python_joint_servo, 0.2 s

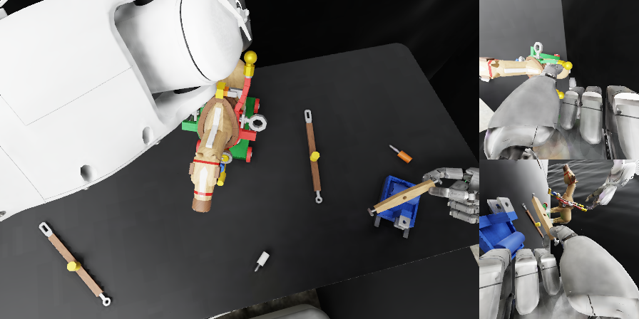R joints 83 -87 -34 87 -15 22 18, 337 -362 131, 18 97 -13, -58 21 79, 9, tips -36 -92 189, -34 -106 190, -18 -80 94, 2 -81 88, 23 -81 82. L joints 129 -16 -34 80 -114 20 6, 590 23 340, 53 36 -76, 58 -82 1, 31, tips -41 80 195, -40 119 195, -17 77 97, 3 78 91, 24 78 85. Camera 265 36 727, 33 -7 -94, -21 -98 0
right.servo_j([1.453, -1.517, -0.590, 1.512, -0.262, 0.392, 0.311])
right.gripper.move(0.009)
right.move_thumb(-0.036, -0.092, 0.189)
right.move_index(-0.034, -0.106, 0.190)
right.move_middle(-0.018, -0.080, 0.094)
right.move_ring(0.002, -0.081, 0.088)
right.move_little(0.023, -0.081, 0.082)
left.servo_j([2.247, -0.275, -0.591, 1.401, -1.988, 0.347, 0.106])
left.gripper.move(0.031)
left.move_thumb(-0.041, 0.080, 0.195)
left.move_index(-0.040, 0.119, 0.195)
left.move_middle(-0.017, 0.077, 0.097)
left.move_ring(0.003, 0.078, 0.091)
left.move_little(0.024, 0.078, 0.085)

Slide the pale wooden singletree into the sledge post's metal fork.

right.servo_j([1.378, -1.557, -0.658, 1.596, -0.086, 0.378, 0.355])
right.gripper.move(0.000)
left.gripper.move(0.033)
left.move_index(-0.040, 0.118, 0.195)
